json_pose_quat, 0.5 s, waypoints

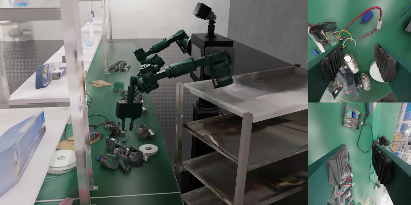R 417 -263 213, 70 -2 -71, 71 -3 70, 34. L 465 99 115, 14 11 -98, -91 -38 -18, 45. Camera 473 1775 891, -10 -93 -34, -99 10 0
{"right": {"position": [0.417, -0.263, 0.213], "rotation": [0.269, 0.668, 0.641, 0.265], "gripper": 0.034}, "left": {"position": [0.465, 0.099, 0.115], "rotation": [0.087, -0.832, 0.548, -0.029], "gripper": 0.045}}

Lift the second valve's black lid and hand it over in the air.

{"right": {"position": [0.419, -0.265, 0.213], "rotation": [0.270, 0.669, 0.639, 0.267], "gripper": 0.033}, "left": {"position": [0.545, 0.162, 0.120], "rotation": [0.018, -0.904, 0.427, -0.025], "gripper": 0.046}}
